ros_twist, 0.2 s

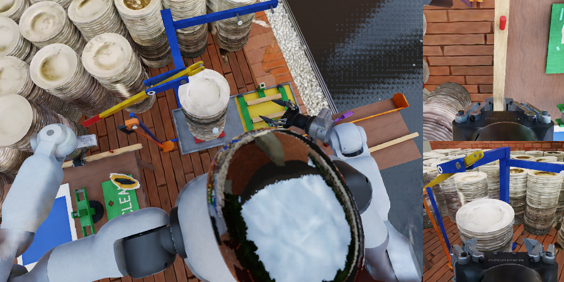R 307 -238 631, 70 53 -48, 58 -81 -4, 81. L 335 512 533, 3 24 -97, -100 4 -2, 18. Camera 50 58 1474, 22 -6 -97, -28 -96 0

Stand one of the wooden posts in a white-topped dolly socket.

right_twist: {linear: {x: 0.004, y: 0.052, z: 0.009}, angular: {x: 0.02, y: -0.02, z: 0.21}}
right_gripper: {position: 0.073}
left_twist: {linear: {x: 0.021, y: -0.072, z: 0.011}, angular: {x: -0.20, y: -0.05, z: -0.04}}
left_gripper: {position: 0.000}
